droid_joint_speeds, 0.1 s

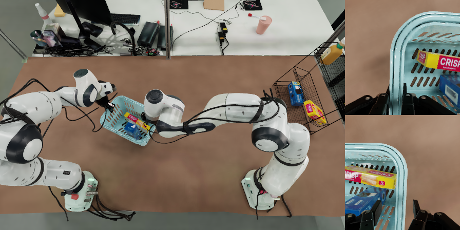R joints 40 23 28 -100 -15 128 98, 287 96 212, 5 13 -99, -40 -91 -14, 56. L joints -6 -7 -12 -146 -13 138 16, 415 372 156, -5 -12 -99, -40 -91 14, 19. Camera -157 -12 1258, 44 -1 -90, -1 -100 0

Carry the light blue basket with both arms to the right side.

[0.00, 0.01, 0.00, 0.00, 0.00, 0.01, 0.00, 0.38, 0.00, -0.01, 0.00, 0.00, 0.00, -0.01, 0.00, 1.00]
